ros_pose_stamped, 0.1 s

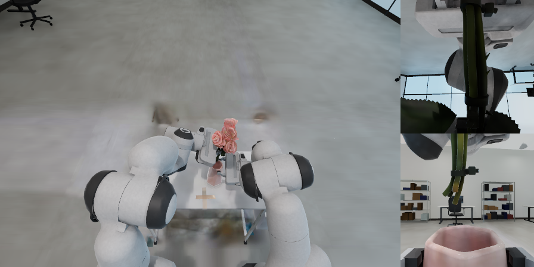R 500 -58 181, 8 100 1, 100 -8 1, 65. L 493 -59 347, -12 -95 -28, 99 -12 1, 9. Camera -62 66 1134, 64 -2 -77, 0 -100 2
right_pose: {position: {x: 0.5004, y: -0.0584, z: 0.1810}, orientation: {x: -0.515, y: -0.479, z: -0.524, w: 0.480}}
right_gripper: {position: 0.0652}
left_pose: {position: {x: 0.4933, y: -0.0595, z: 0.3473}, orientation: {x: 0.601, y: 0.526, z: -0.448, w: 0.402}}
left_gripper: {position: 0.0091}

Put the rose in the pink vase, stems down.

right_pose: {position: {x: 0.5004, y: -0.0584, z: 0.1810}, orientation: {x: -0.515, y: -0.478, z: -0.524, w: 0.480}}
right_gripper: {position: 0.0546}
left_pose: {position: {x: 0.4998, y: -0.0686, z: 0.3426}, orientation: {x: 0.572, y: 0.528, z: -0.462, w: 0.425}}
left_gripper: {position: 0.0000}
